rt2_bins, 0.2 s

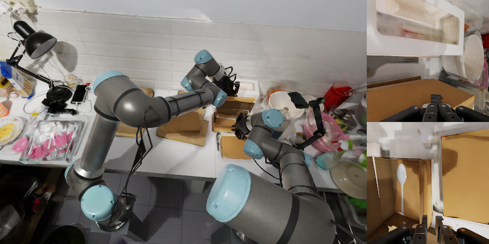R 429 -243 143, 41 24 -88, -91 6 -41, 16. L 592 -246 200, -6 -67 -74, -3 -74 67, 1. Camera -165 -1 1015, 57 2 -82, 7 -100 2

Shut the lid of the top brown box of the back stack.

0 128 128 128 128 128 128 207 120 128 123 128 132 128 254
